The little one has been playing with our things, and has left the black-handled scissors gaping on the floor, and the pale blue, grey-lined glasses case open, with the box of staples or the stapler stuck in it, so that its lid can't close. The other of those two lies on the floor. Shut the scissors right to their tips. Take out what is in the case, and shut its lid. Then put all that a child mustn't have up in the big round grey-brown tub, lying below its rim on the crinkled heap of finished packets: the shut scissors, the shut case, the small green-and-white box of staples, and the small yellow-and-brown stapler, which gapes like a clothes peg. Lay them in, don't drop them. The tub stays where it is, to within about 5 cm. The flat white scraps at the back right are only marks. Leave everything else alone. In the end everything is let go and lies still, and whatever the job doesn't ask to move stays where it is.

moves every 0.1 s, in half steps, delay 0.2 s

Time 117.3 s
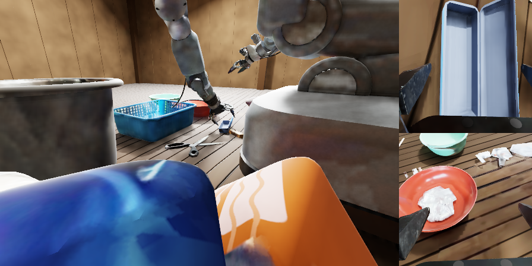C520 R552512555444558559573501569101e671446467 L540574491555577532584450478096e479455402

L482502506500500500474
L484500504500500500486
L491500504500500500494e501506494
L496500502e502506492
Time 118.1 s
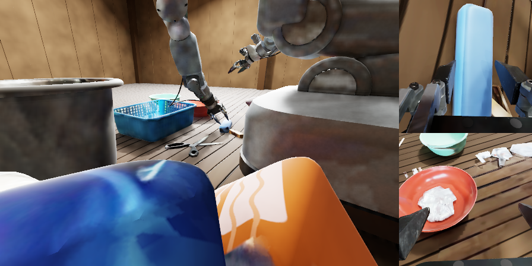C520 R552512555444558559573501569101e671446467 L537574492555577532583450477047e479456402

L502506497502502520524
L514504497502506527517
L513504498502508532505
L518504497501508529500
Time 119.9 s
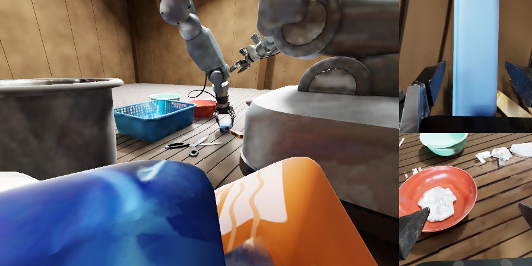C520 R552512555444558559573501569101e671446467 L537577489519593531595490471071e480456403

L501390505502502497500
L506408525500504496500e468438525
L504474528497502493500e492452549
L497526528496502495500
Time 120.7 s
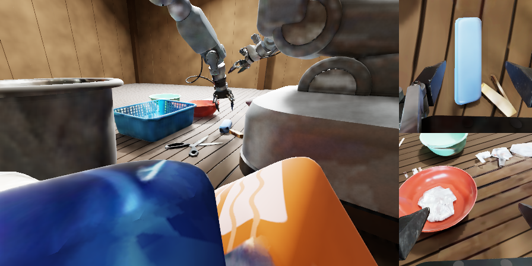C520 R552512555444558559573501569101e671446467 L536560492525593528594483471071e473445406

L491524504498500499500
L493520500
L497516501
L503516499
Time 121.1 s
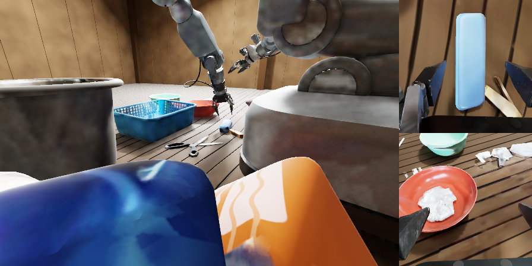C520 R552512555444558559573501569101e671446467 L536564492527593526594481471071e475444409

L501516503498500499500
L499516502498500496500e509498512
L497510501
L493504500
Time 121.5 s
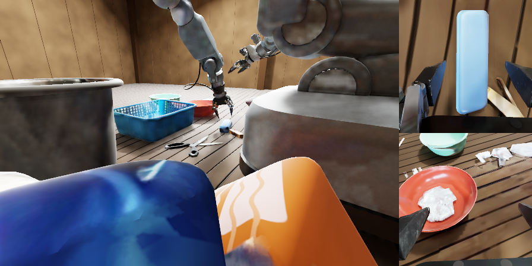C520 R552512555444558559573501569101e671446467 L537568492528592526593479471071e476445410

L496500502
hold
hold
hold
hold
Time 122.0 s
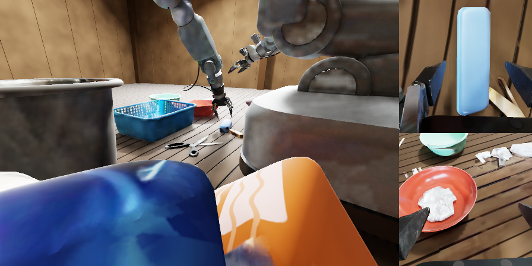C520 R552512555444558559573501569101e671446467 L536569492529592525593479471071e476445410

hold
L501514491505500508500
L503528483511498513500
L512524477508500507500
L515524483503500502500
L505524499504498505500
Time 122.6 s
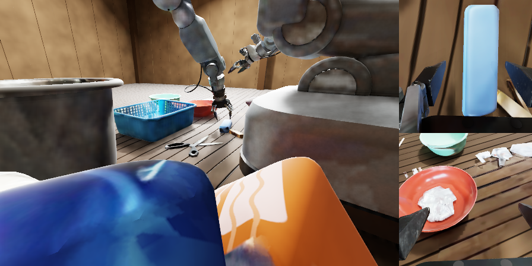C520 R552512555444558559573501569101e671446467 L536572491523593530595486471071e477447409

L506526494
L506520494502500504500e512528484
L501514498e509524482
L505512499
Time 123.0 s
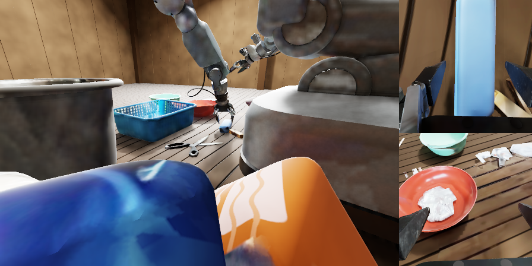C520 R552512555444558559573501569101e671446467 L537576490521592533595489471071e479451408

L502512504
L502514504
L504516505
L502512501
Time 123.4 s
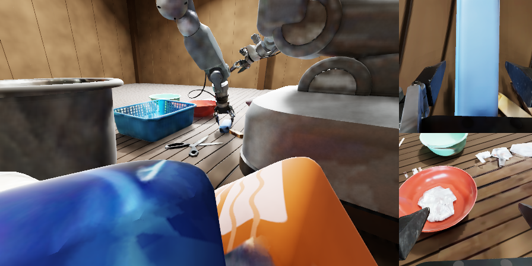C520 R552512555444558559573501569101e671446467 L537578490520592533595490471071e480453407

L501506498e503512490
Le502510489
hold
hold
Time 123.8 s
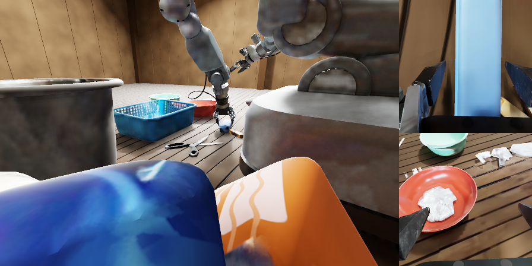C520 R552512555444558559573501569101e671446467 L538580491520592533595490471071e482455407

hold
hold
L500500500500500500460
L500500500500500500460
L500500500500500500460
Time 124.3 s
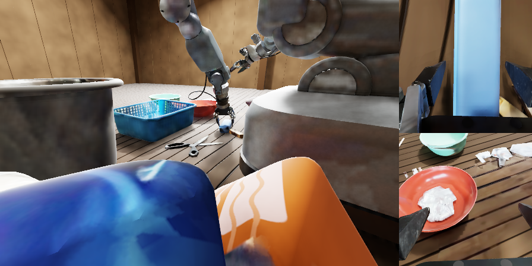C520 R552512555444558559573501569101e671446467 L538580490520592533595490471065e482456406

L500500500500500500460
L500500500500500500460
L500500500500500500460
hold
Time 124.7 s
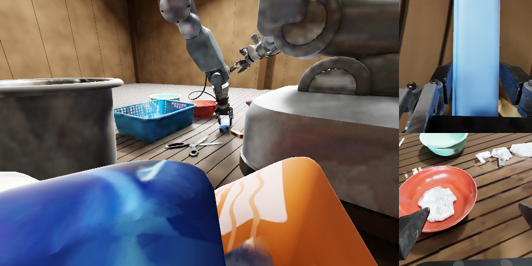C520 R552512555444558559573501569101e671446467 L538580490520592533595490471050e482455406

hold
L495468501500498500490
L489436503500496500490
L476402504503494499490
L471388499503492499490
L451396480502486501490
